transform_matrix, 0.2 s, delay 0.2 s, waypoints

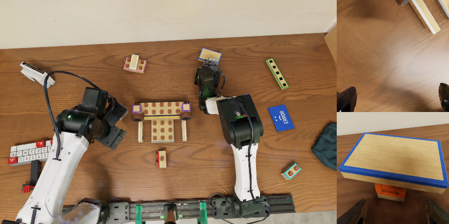R 585 -199 26, 89 -21 -40, -23 -97 0, 55. L 262 194 181, 20 -4 -98, -58 -81 -9, 81. Camera 48 -5 911, 35 0 -94, -4 -100 -1
right matrix: 0.389 -0.231 0.892 0.585 -0.096 -0.973 -0.210 -0.199 0.916 -0.003 -0.401 0.026; gripper: 0.055
left matrix: 0.789 -0.581 0.197 0.262 -0.587 -0.809 -0.037 0.194 0.181 -0.087 -0.980 0.181; gripper: 0.081

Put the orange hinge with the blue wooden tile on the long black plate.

right matrix: 0.402 -0.202 0.893 0.585 -0.092 -0.979 -0.180 -0.193 0.911 -0.010 -0.412 0.023; gripper: 0.056
left matrix: 0.787 -0.582 0.204 0.262 -0.587 -0.808 -0.043 0.194 0.190 -0.086 -0.978 0.182
